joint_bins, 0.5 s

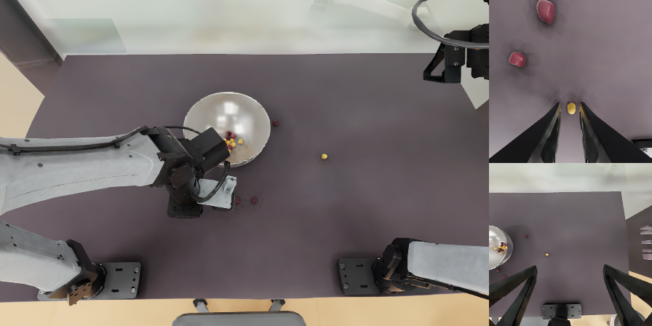R joints -14 78 99 -84 -6 -12, 279 -357 310, 47 0 -88, 0 -100 0, 98. L joints -51 93 50 -47 1 41, 158 108 20, -1 -1 -100, -100 4 1, 29. Camera -33 -2 617, 45 -2 -89, -2 -100 1

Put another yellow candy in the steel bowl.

128 128 128 128 128 128 255 128 128 128 128 128 128 78
